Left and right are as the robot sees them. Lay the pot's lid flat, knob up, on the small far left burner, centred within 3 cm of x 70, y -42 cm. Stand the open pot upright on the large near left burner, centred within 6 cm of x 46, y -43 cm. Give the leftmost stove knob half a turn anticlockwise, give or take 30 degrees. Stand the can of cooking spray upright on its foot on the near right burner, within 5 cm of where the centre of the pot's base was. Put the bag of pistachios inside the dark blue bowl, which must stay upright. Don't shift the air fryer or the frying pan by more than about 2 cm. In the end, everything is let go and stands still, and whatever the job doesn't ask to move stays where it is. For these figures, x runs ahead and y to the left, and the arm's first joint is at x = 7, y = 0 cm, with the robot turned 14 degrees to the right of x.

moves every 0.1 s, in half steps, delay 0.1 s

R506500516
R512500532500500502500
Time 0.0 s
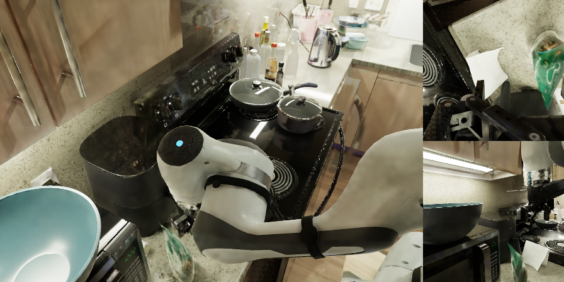C540 R494655362510594531423527442088e596566296

R528498575497502505500
R541496616496502509500
R555494650493502511500
R563492667495502513500
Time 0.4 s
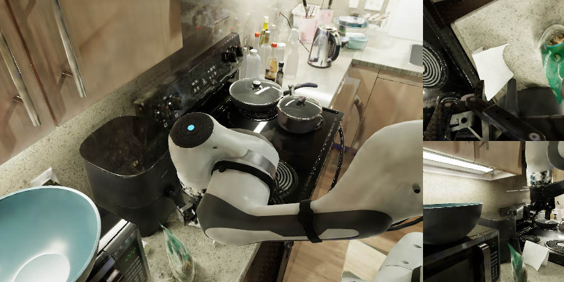C540 R497655372508595529421524444088e596565298

R566494670495502513500
R565498667495502511500
R565502665497504512500
R563502665498504510500
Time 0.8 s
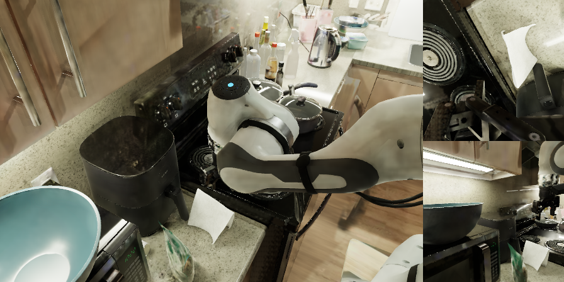C540 R508654396502597525417516446088e595564302

R565500667499506510500
R567500668501506511500
R571504667503508511500
R573506665503510511500
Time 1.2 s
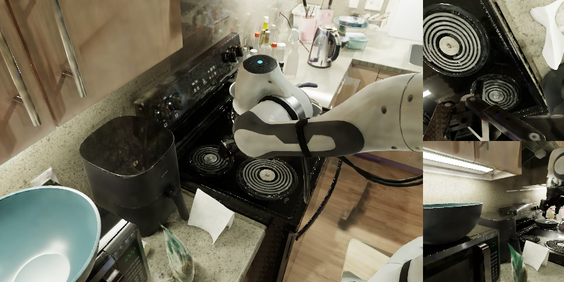C540 R520655420497597526414511450088e592563310

R576508662505512512500
R578510662507514512500
R583512660510516511500
R589516659512516511500
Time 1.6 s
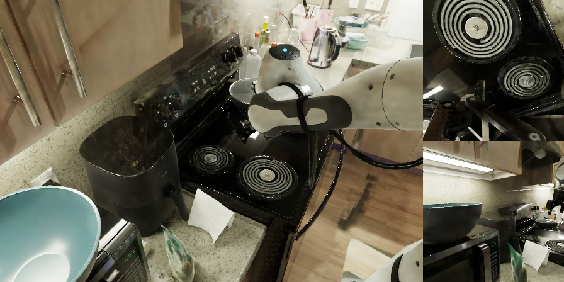C540 R534657443494595530410508457088e588563320

R594518656514518512494
R599520655516518510494
R603520654518520509493
R605522653520522509500
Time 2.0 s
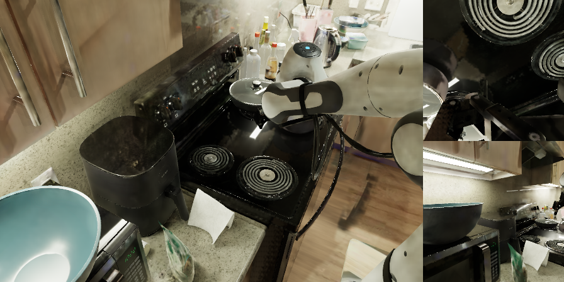C540 R550660464492592537405505468082e585565331

R610524650523524508500
R615526647523526508500
R620530644525526506500
R622530645527526507500
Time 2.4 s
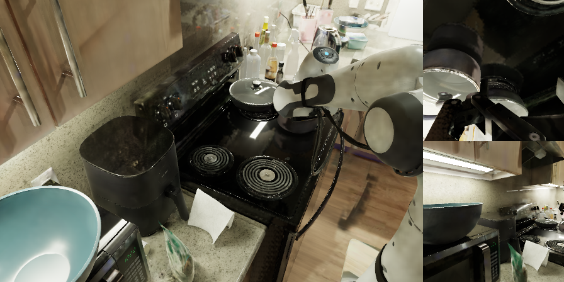C540 R567663484494587548402503482079e582568344

R621530640526526504494
R616530635526526504494
R587522611522520504494
R564514591518514503500
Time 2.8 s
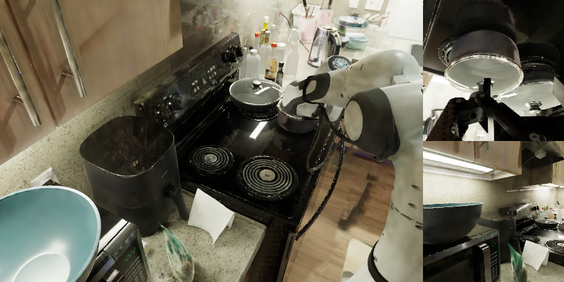C540 R586669501499581559400501497073e581575356

R532504562512508501500
R512494540508502502500
R501490527
R499488518
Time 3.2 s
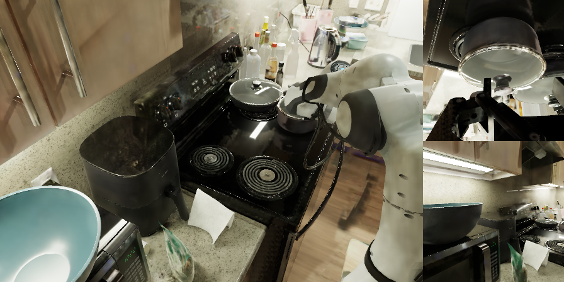C540 R592671508502578563400500502073e582579363

R502490515
R503492513
R503494511
R502498509
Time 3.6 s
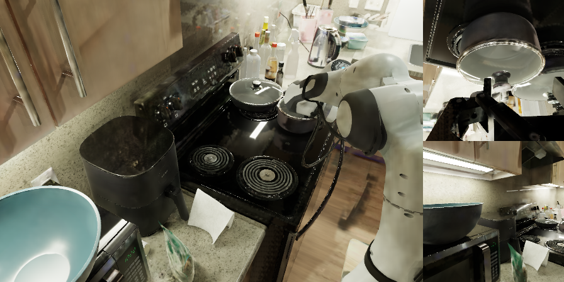C540 R592670509501577564400500502073e582579364

R501500504
hold
hold
hold
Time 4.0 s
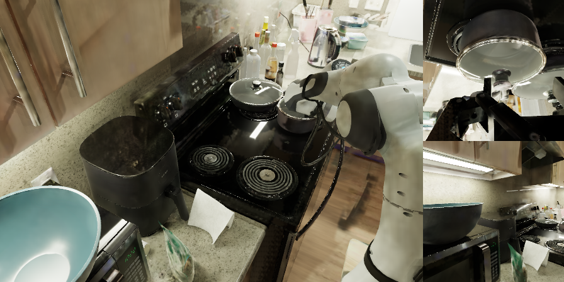C540 R592670510501577564400500501073e582580365

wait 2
R503504513
R505508528
R513518561498502501500
R519530587
R521538611495502503500
R522544623495504503500
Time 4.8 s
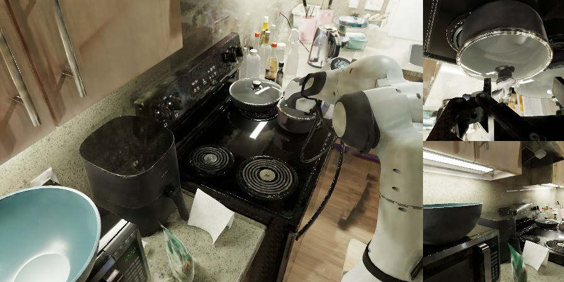C540 R594671517501577564400500502073e583584370

R516550616495504503500
R510556606497504503500
R502556587497504503500
R498554572
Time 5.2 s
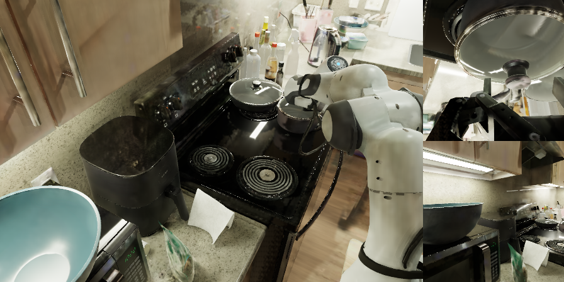C540 R597678531501578563400500502073e584597381

R496542555
R495530542
R497516528
R497506518
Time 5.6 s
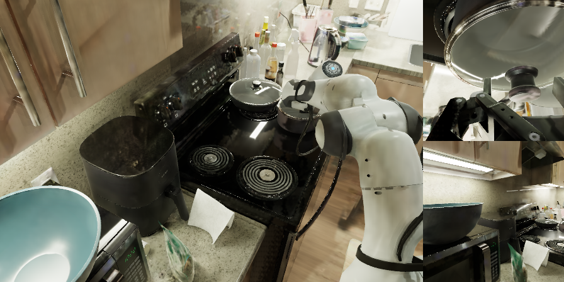C540 R597685539501577563400500502073e584606387

R498500510
R497498503
R498498501495504503460
R496498499495504503460
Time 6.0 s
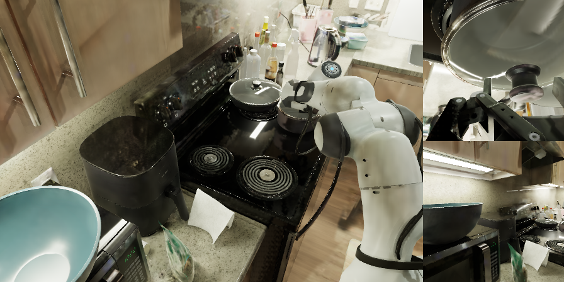C540 R597686540501577564400499502072e584608388

R498498500498502501460
R502500499498502500460
R502502499498500500460
R502502499499500498460
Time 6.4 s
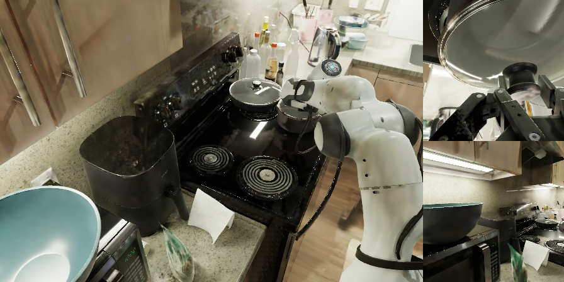C540 R596685540500578563400498503041e584608388

R502502499498500500461
R502502499500500500461
R502502499500500500461
hold
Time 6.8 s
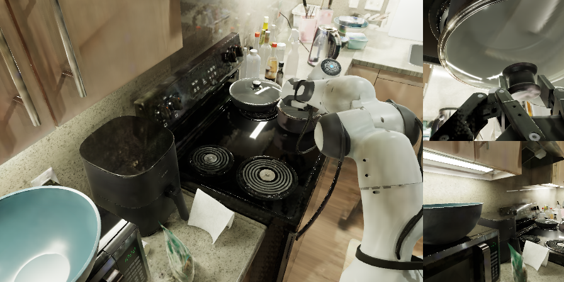C540 R596685540501578562400498504040e584608388

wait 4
R502484499
R502466499
R486438490500496498490
R470408482500494498490
R426412456502486500490
R383426431502482500490
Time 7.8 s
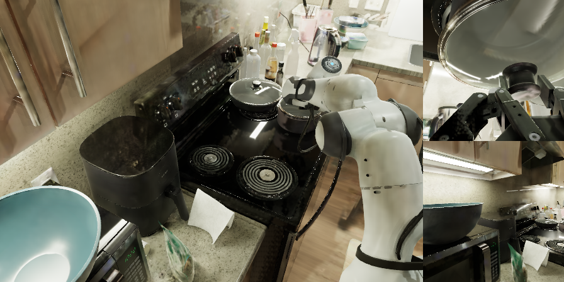C540 R595681540500578562400499501040e584605387

R349454404502474500490
R333472385502470499490
R331482376502470499490
R341484371505470497490
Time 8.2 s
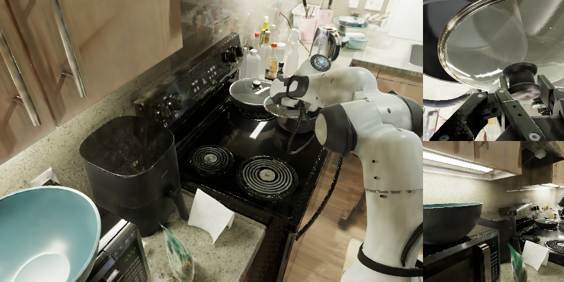C540 R575679532492579561400497491040e580598382

R347482370505470497490
R353480372505468495490
R355478374505470495490
R356476377507470496490
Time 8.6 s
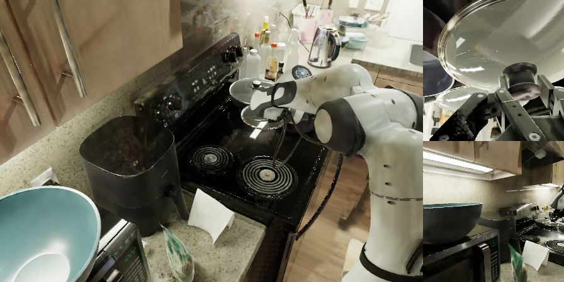C540 R549682517483579559403497476040e576590375

R356476378507470496490
R357478381509470496490
R364488387509472496490
R369498392509474496490
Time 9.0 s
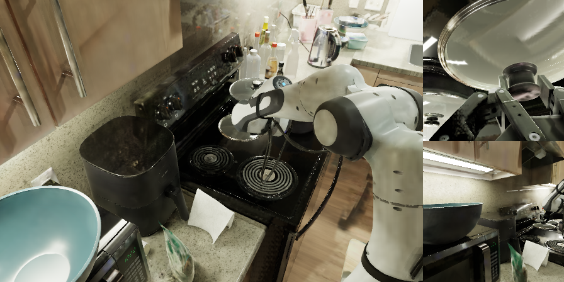C540 R525684501474579556407497462040e572586369

R386520405509482496490
R398536416509488496490
R413554428509494498490
R420566442509498498490
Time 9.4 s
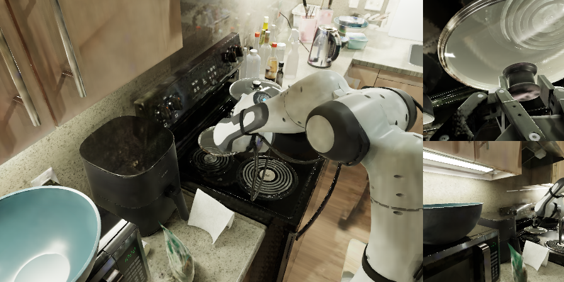C540 R506691487469579554412498452040e566585367

R447560466508502500490
R469548484508504500490
R489518501508504500490
R501492513508504500490
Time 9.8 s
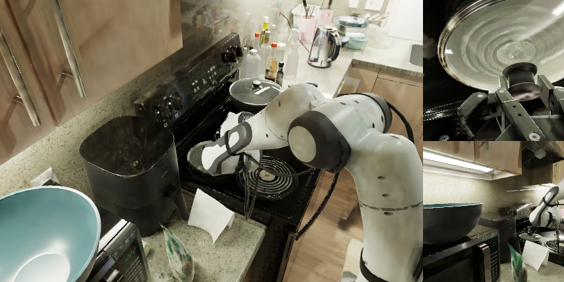C540 R496704479469579553413499451040e559590368

R505484512506502500490
R504484509506502500490
R502484507506502500490
R500484506
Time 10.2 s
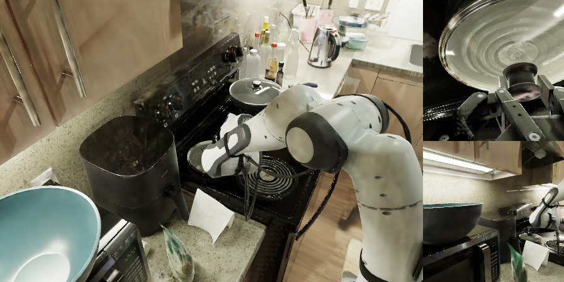C540 R497704479469578554412499452040e558591368

R500484506
R497486503
R498488501
R498490500
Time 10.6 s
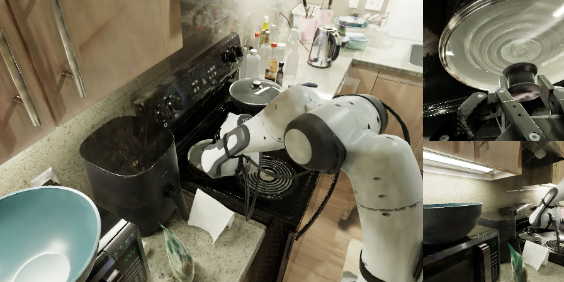C540 R497703480470577556412501452040e557591368

R500494500
R502496499
R502496499
R502496499
R500496498
R500496498
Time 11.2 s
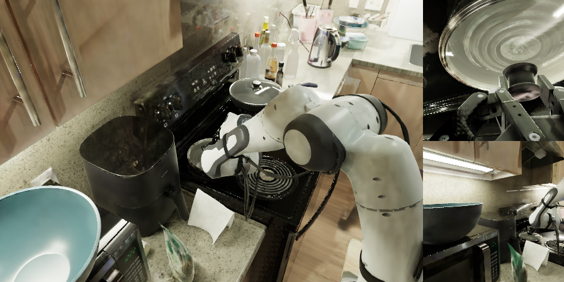C540 R497703481470577557412501452040e557591368

R500496498
R499496498
hold
hold
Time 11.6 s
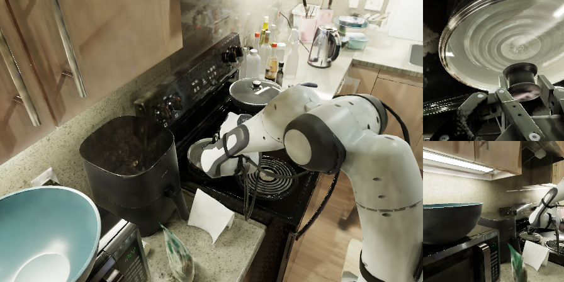C540 R497702481470577557412501453040e557591368

hold
R501502496
R503502497
R503502497
R503502497
R503508497
R503514497
R502518499
R500522500
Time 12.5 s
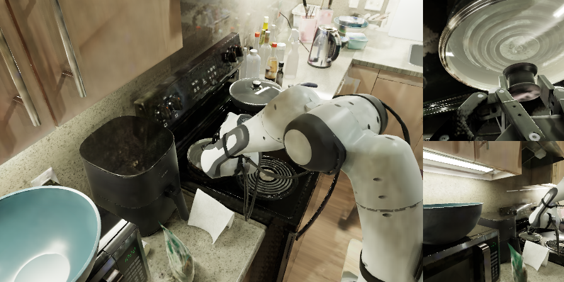C540 R497703480470577557412500453040e557590367

R500518502
R499516504
R497514505500500500527
R497512505501500502527
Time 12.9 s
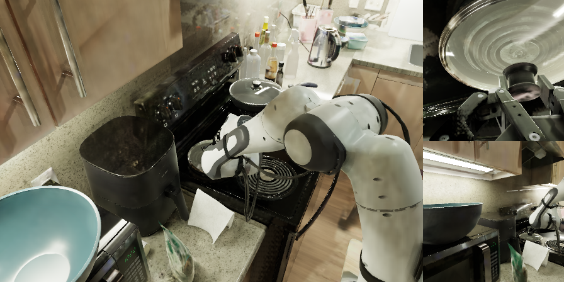C540 R497704479470577556412501453040e557590367

R497512505501500502527
R497512505500500500519
R503500505496500499511
R508484508491500496500
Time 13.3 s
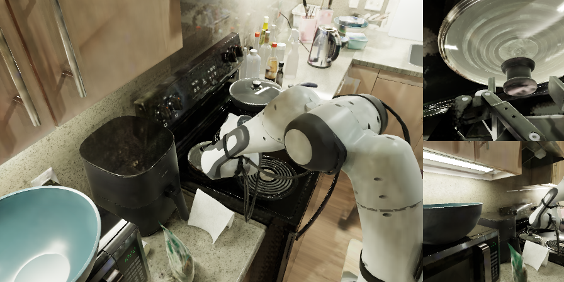C540 R496703480470577557412500453065e557590367

R524444512480500489500
R538402514471500484500
R569378522469498484500
R596372527470500486500
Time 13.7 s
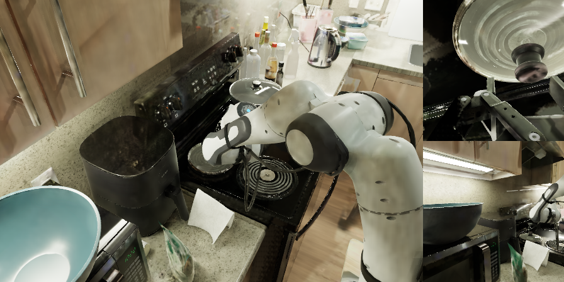C540 R500696483473583550412500452066e558587365

R633410536480500489495
R657452546488498491495
R669488551492496492494
R666504555495496497500
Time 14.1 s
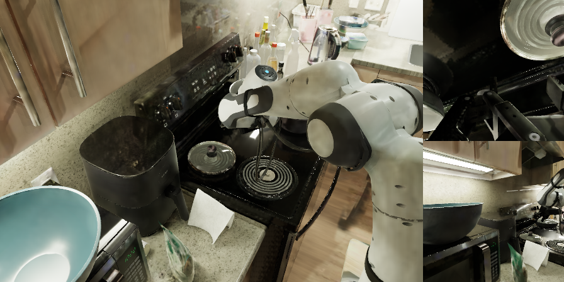C540 R518680490477587543412499453061e567580360

R655506554
R649502557
R646500560497496503494
R644502566497496503494
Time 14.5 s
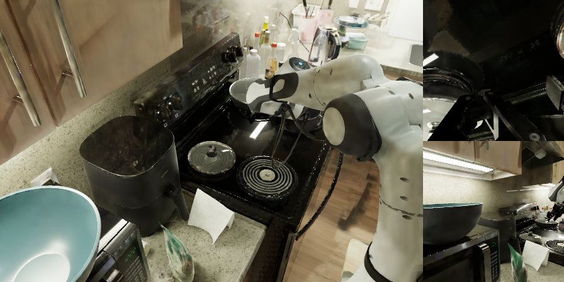C540 R545679498478588542411500453059e576580364

R645504570499496504494
R647506573499496504500
R639508571499496504500
R633508571499496504500
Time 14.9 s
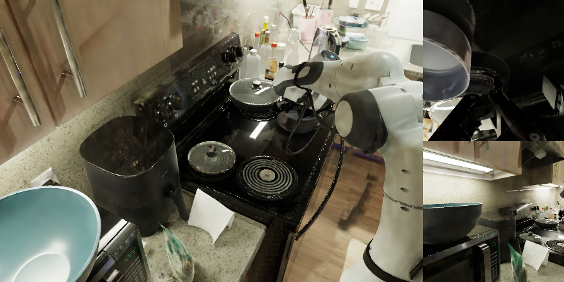C540 R569677507477587543412499453052e584583368

R600510561499496504500
R570510549499494504500
R533514533497494503500
R509514523
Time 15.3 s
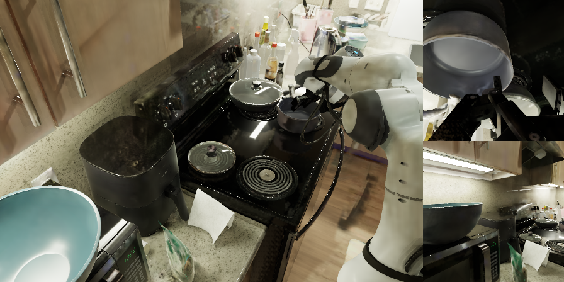C540 R586676514476587543412499453052e590587373

R496512516
R495512511
R498512508
R503514505
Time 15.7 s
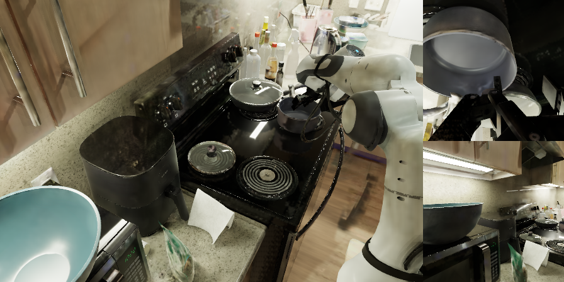C540 R586677515474587543412498452052e591588375

R503512505
R505508503
R503504503
hold
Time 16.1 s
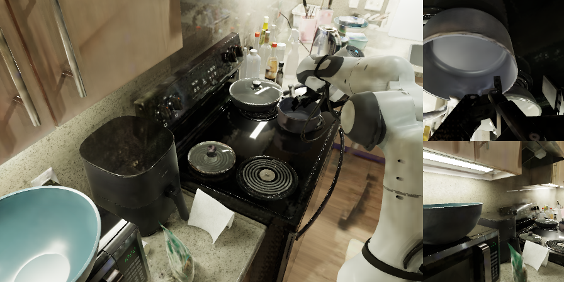C540 R586678516474587541413497451052e591590376

hold
hold
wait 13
R493512504502502499495
R484524513504502499495
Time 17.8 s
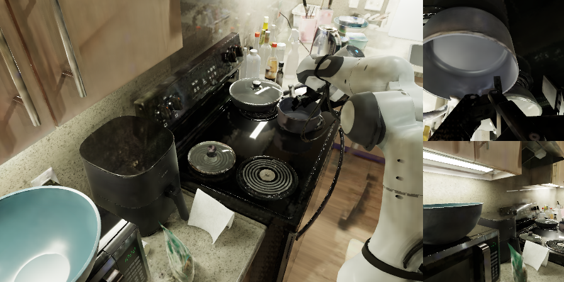C540 R586678516474587541413497451052e591590376

R468550529507502496494
R457574547512502495500
R457588557510502494500
R462592560509502496500
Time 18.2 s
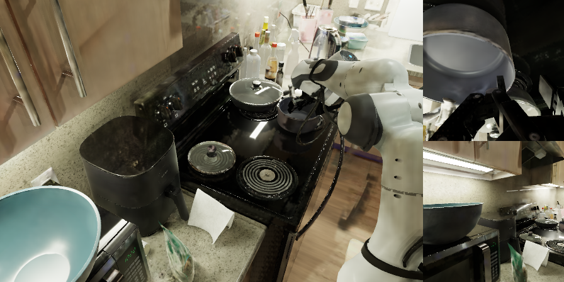C540 R582684518474587543413498451045e590593378

R476578562507504498500
R485564560507504498500
R492548556506504500500
R492536549504504499500
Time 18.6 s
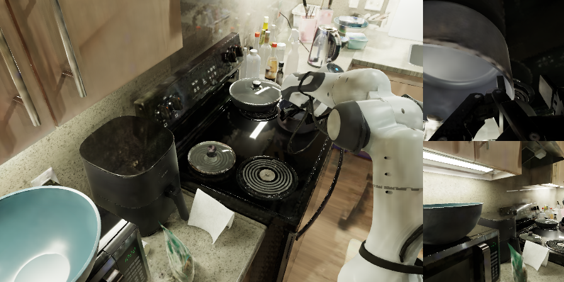C540 R577696523475586544413500450045e588600384

R493522542504504499500
R495512534504504499500
R497506526504504499500
R498504522
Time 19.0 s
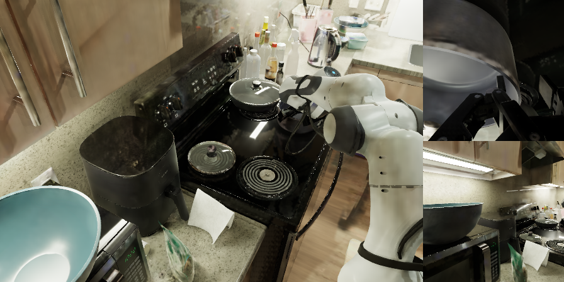C540 R577699526474586544413500450045e588605387

R499504518502504499460
R499504518502504499460
R500504516502504499460
R501504513502504499467
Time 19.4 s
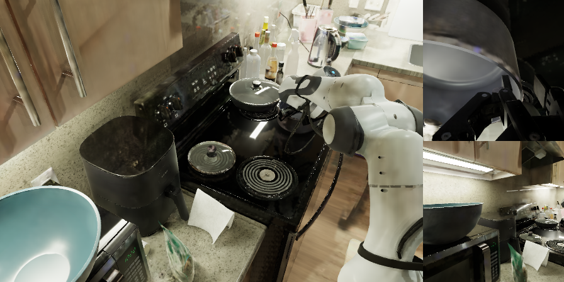C540 R576699527474586545413500451024e588606387

R502504507500502498477
R502502500500502498486
R503500497499500498493
R505500495499500498493
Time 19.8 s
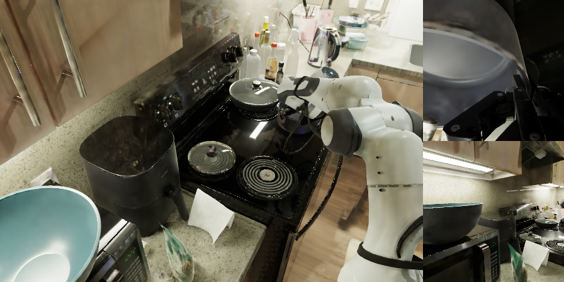C540 R576699529475585546412501452007e587607388

R505500495499500498493
R505500495
R505500495
R505500495
